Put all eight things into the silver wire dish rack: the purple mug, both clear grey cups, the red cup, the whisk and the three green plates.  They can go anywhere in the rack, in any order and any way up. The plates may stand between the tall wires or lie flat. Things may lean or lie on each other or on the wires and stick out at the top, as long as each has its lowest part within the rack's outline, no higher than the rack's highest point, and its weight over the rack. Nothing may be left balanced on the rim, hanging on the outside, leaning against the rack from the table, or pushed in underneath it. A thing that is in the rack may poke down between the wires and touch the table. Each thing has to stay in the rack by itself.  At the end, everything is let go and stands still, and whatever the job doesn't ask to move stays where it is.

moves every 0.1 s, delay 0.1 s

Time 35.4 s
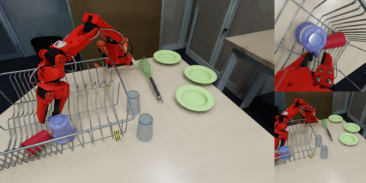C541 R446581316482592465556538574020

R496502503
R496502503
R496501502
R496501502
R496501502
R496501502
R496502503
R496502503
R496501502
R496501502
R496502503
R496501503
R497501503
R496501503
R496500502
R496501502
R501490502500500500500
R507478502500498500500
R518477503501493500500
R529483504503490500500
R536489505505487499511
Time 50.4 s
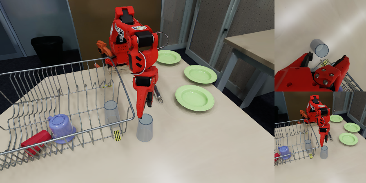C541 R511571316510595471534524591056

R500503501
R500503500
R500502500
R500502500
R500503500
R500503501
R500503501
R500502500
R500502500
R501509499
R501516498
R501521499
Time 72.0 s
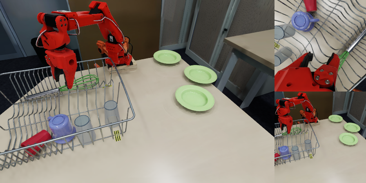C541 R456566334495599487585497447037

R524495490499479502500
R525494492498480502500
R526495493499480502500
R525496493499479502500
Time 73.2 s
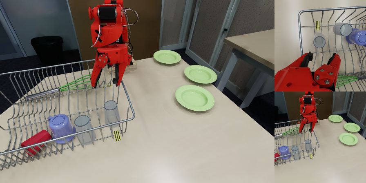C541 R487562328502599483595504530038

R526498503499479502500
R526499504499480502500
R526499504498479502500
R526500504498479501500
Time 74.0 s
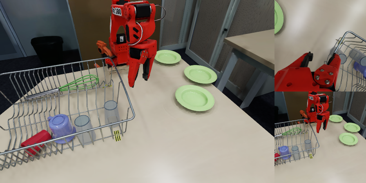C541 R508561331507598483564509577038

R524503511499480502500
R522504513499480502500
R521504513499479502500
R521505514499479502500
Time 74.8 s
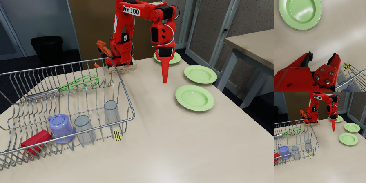C541 R525565342511599487511512599038

R518506516499480501500
R517508517499480502500
R516508518499479502500
R516510518500479502500
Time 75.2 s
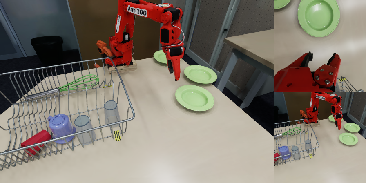C541 R532568348512599489482513598039

R515512519500480503500
R514511519500480503500
R513511520500479503500
R513510520500479503500
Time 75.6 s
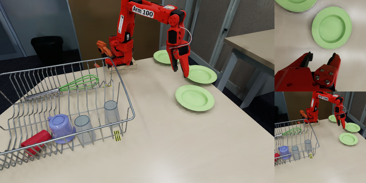C541 R539571355513599491455514588039

R512510520499480502500
R512510520499480502500
R511509520499479502500
R512508520499479502500
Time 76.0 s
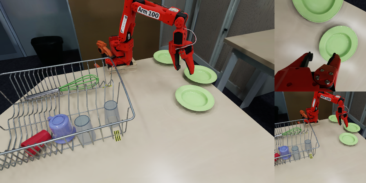C541 R544574363512599493432513572039

R512508520499480501500
R512508520499480501500
R512507520498480500500
R511508520498479500500
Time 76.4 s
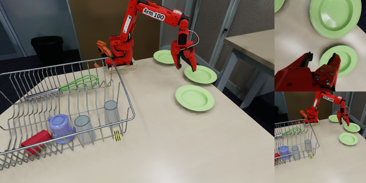C541 R548578371511599496414511550039

R509507519499481501500
R506505512499488501500
R504505510499490500500
R504505510499490500500
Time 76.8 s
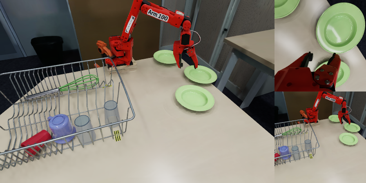C541 R551580378511599497405511530039

R504505511499490501500
R503505508499492501500
R503504507499493500500
R502503504500496500500
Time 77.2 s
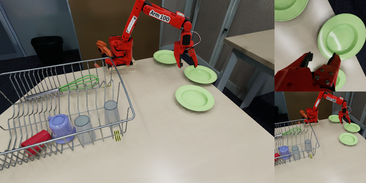C541 R552581381510599497402510519039

R502503504500496499500
R502505504500495500500
R502506505500494500500
R501505503500496501500
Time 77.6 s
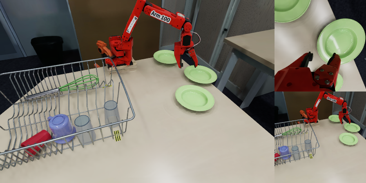C541 R553583383511599498402511514039

R501502501
hold
hold
hold
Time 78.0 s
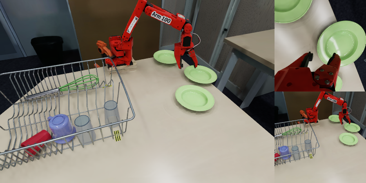C541 R553583383510599498401511512039

R501506500
R501511499500500501500
R501514499500500502500
R502514499500500502500
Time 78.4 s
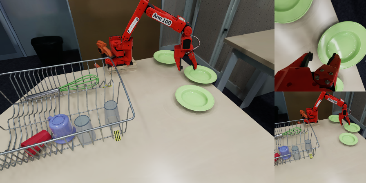C541 R553586383509600498401509511039

R502513499
R501512500500500502500
R502507500500500502489
R503503499500500503489
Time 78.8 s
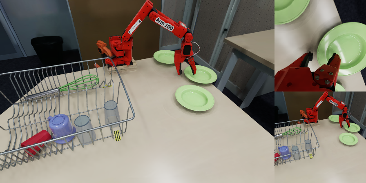C541 R554591383506600498401507511037

R502501499500500502464
R500501500500500501470
R498501500500500501479
R498501500500500501479
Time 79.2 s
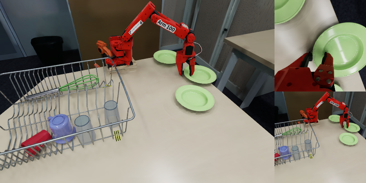C541 R556591383506600498401506511022

R499501500500500500479
R500493496500502499490
R500486493500503498490
R498481490500504497490
R499476489500505496490
R498473488500505497490
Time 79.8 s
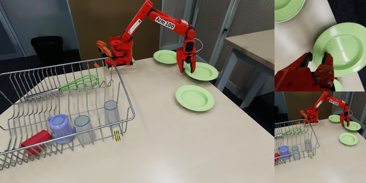C541 R555587382508600498401508513022

R500470489499505495490
R501480492499503496490
R502491495500502497490
R500498496
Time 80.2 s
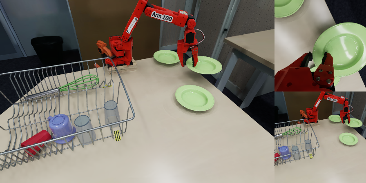C541 R555579380511599497402511517022

R500498496
R500498497
R500498497
R500498497
R500498497
R500498497
R500498497
R500498496
R500499497
R500499498
R500498499
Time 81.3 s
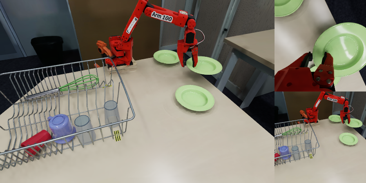C541 R555579379511599497402511517022

R500498499
R500498499
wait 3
R496498492500504499490
R491497486500507499490
R485494479500512498490
R481492475500515498490
R479491473500517498490
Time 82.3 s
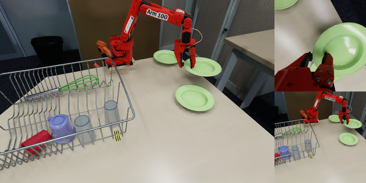C541 R550576373511599496405512528022

R477491474500517499490
R476491475500517499490
R475491475500517500490
R475492477500517500490
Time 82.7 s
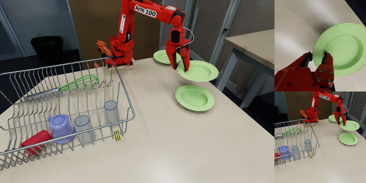C541 R541572362513599492414515549022

R475492477500517499490
R475491478500517499490
R474491479500517499490
R474491479500517499490
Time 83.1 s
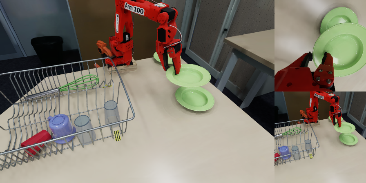C541 R531568353512599489428516567022

R473490478499518499490
R473491479499517499490
R472490480498517499490
R471491481499517499490
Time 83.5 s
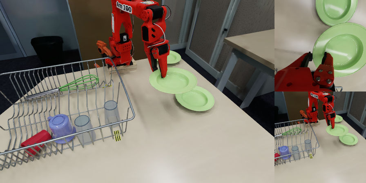C541 R520565345509599487446516583022

R471492481499517499490
R471494483500516500490
R469498485502515501490
R468498485501515500490
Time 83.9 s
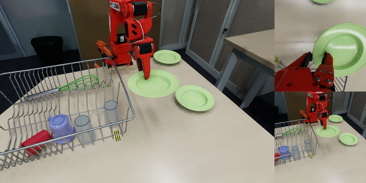C541 R508562338507598483468518593022

R468498486500515500490
R468497487499516500490
R468498488500516500490
R467500489500515500490
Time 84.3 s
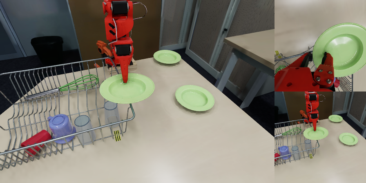C541 R495560332503598481489519598022

R466501490500515500490
R466502491500516500490
R466503492500516500490
R465505494501516499490
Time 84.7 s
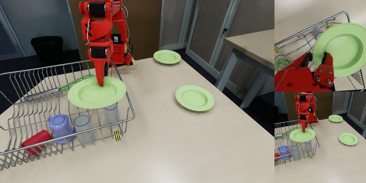C541 R481560328499598480511520597022

R465505495500517499490
R465506497500517499490
R465507498500517499490
R465508500500516499490
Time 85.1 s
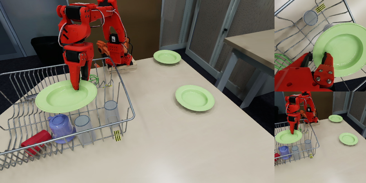C541 R467562327495598480532520592022

R465510501501516499490
R465510502499515500490
R465512502498515500490
R467514506498516500490
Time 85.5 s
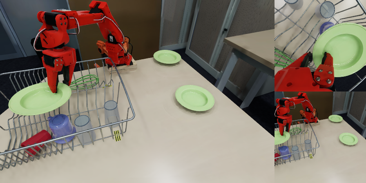C541 R453565328492598482551519584022

R469516508499515500490
R472520512500515499490
R476523514501514498490
R486515511501509498490
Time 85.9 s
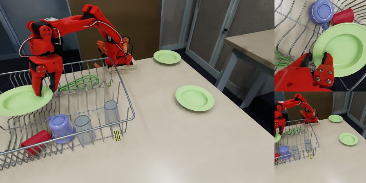C541 R441571331488598482567521571022

R489513508501507499490
R490514507500507499490
R489515509500508499490
R492511507500506499490
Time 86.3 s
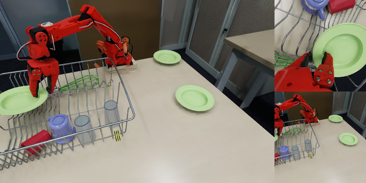C541 R436576334487598483574521564022

R494510506501505499490
R496510504500504499490
R497510504
R496508504500503499490
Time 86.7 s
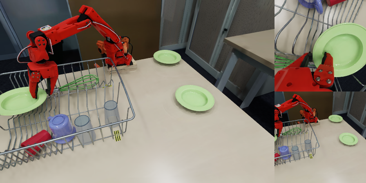C541 R434579336486598484578521559022

R497508503500503499490
R498509502
R498507502
R499505502500501500514
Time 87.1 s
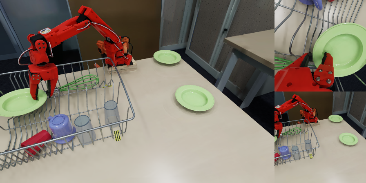C541 R433581337486598484579520558022

R500504501500501500509
R500503501500501500507
R500502501
R500503501
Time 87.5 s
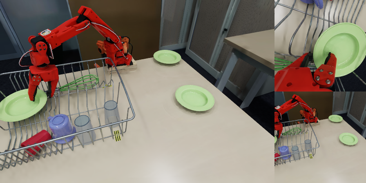C541 R433582337486598484579520558030

R500503501
R500503501
R500502501
R500503501
R500503501
R500502501
R500502501
R500503501
R501503501
R501503501
R500503501
R501503501
R500503501
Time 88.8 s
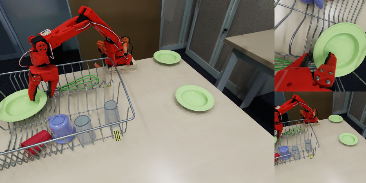C541 R433582337486598484579520557030

R500503501
R508493500501496499500
R515482499502492499500
R523475499502487500500
R529473499502482500500
R532477501503481500500
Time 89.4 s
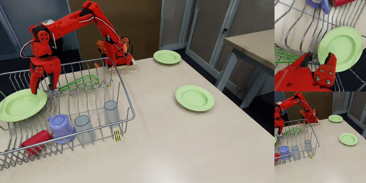C541 R438574338488598485573519565030

R532480501503481500500
R534485501504480499506
R534486501503480500506
R535489503503480500508
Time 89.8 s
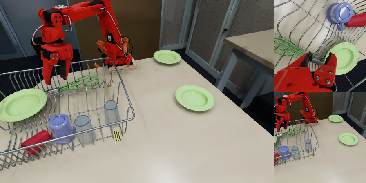C541 R450566339492599486554517582032

R535491503502479500505
R536493504502479500500
R537494505502479500500
R537496507502479500500
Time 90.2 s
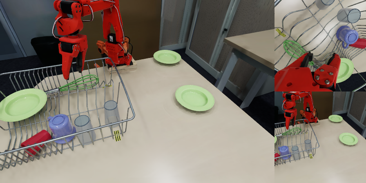C541 R464562340495599486530515594038

R536498508502479500500
R536499510502479500500
R536499512502479500500
R535500513502479500500
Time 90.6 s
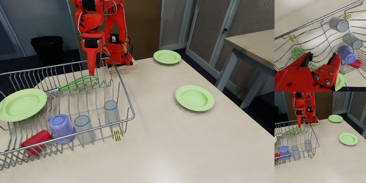C541 R478560343498599487503513599038

R534501514502478500500
R533503516501478500500
R531503518501478500500
R529504519501479500500
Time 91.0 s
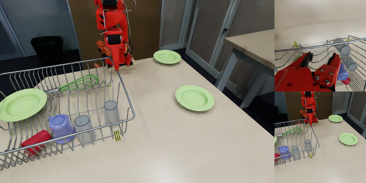C541 R491560349501599488475512596038

R528505519501481500500
R527506519500481500500
R527507520500479500500
R526507520499479500500
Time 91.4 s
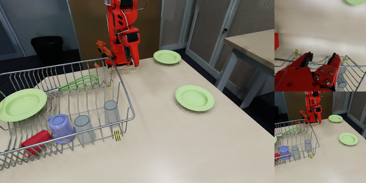C541 R502562356504599489449511585038

R524507521499479499500
R522508522500479500500
R521509523500479500500
R520510524500479500500
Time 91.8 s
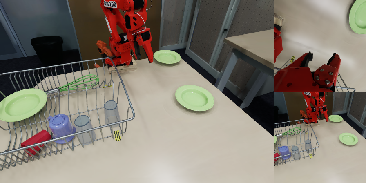C541 R511565365507599491427512567038

R518510525500479500500
R516510526501479500500
R515511526501479501500
R513512527501479501500
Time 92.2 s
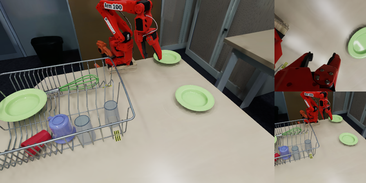C541 R518568374510599493411512543038

R511513528501480502500
R510513530501479503500
R509512530501479502500
R507512530500479502500
